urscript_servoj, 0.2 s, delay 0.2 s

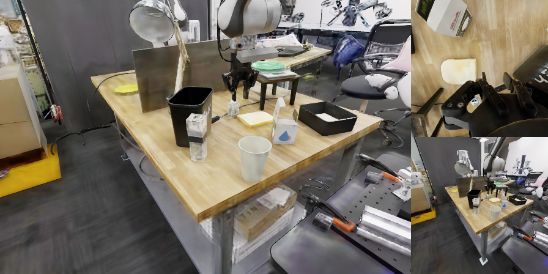R joints 20 28 -22 -114 15 141 1, 609 -8 140, -1 -1 -100, 22 98 -1, 43. Camera 9 565 444, 71 -49 -50, -58 -82 -3
servoj([0.3516, 0.4881, -0.3765, -1.9978, 0.2662, 2.4623, 0.0136])
rq_move(131)

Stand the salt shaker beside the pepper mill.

servoj([0.2682, 0.6059, -0.3511, -1.8165, 0.2990, 2.3954, -0.0431])
rq_move(132)
